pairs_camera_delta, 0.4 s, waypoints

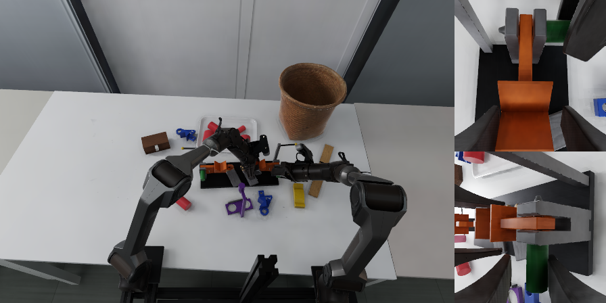R 187 79 986, -73 8 67, 65 38 66, 31. L 114 58 1008, 51 47 72, 5 82 -57, 52. Camera 937, 2 -56 -83

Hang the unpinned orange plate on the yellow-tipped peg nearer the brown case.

R: position x=+2 y=+2 z=+3 rotation rx=-0.5 ry=+0.9 rz=+0.2 grip=-8 | L: position x=+3 y=-2 z=+1 rotation rx=+0.8 ry=+0.5 rz=-0.4 grip=-1
